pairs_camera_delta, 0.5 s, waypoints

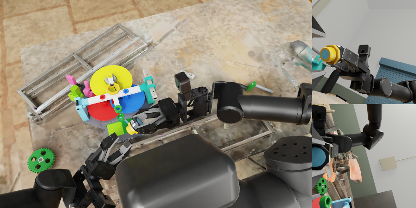R -50 59 691, -93 32 -19, -36 -63 69, 40. L -104 112 693, 63 -78 0, 55 45 70, 54. Camera 877, 0 -52 -86

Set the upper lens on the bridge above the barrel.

R: position x=-17 y=-34 z=-5 rotation rx=+8.7 ry=+9.9 rz=-7.7 grip=-40 | L: position x=-25 y=-14 z=-11 rotation rx=-14.9 ry=+1.6 rz=-4.2 grip=+13
